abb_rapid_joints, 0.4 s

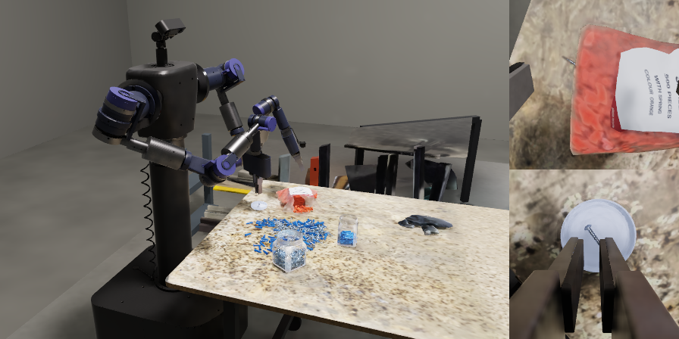R joints 153 -112 -138 -59 36 108 16, 296 139 76, 5 7 -100, 85 -53 0, 9. L joints 60 95 -61 -116 14 132 -55, 434 309 154, 38 14 -91, 35 -94 0, 86. Camera 937 -1677 874, -32 88 -34, 94 34 0
T_ROB_R: MoveAbsJ [153.5,-111.5,-137.5,-59.1,36.0,107.6,15.7], vmax, fine, tool0;
T_ROB_R: g_MoveTo 9.1;
T_ROB_L: MoveAbsJ [60.0,94.8,-60.8,-116.1,13.6,132.1,-55.4], vmax, fine, tool0;
T_ROB_L: g_MoveTo 86.2;

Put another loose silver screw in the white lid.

T_ROB_R: MoveAbsJ [155.3,-111.9,-135.8,-60.0,36.9,110.4,16.0], vmax, fine, tool0;
T_ROB_R: g_MoveTo 9.3;
T_ROB_L: g_MoveTo 86.4;
